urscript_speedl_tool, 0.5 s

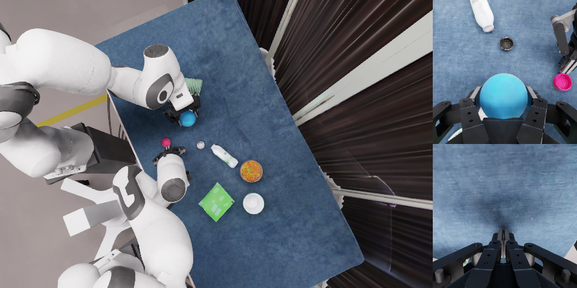R -182 1140 94, -19 89 42, -91 0 -41, 1. L -108 1097 209, 18 89 -41, -86 -6 -51, 56. Camera 1165, 0 99 10, 100 0 0

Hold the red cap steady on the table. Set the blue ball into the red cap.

speedl(in_tool([0.000, 0.000, 0.000, 0.00, 0.00, 0.00]), a=5) # right
rq_move(255) # right
speedl(in_tool([0.010, 0.134, 0.018, -0.18, 0.25, 0.41]), a=5) # left
rq_move(208) # left
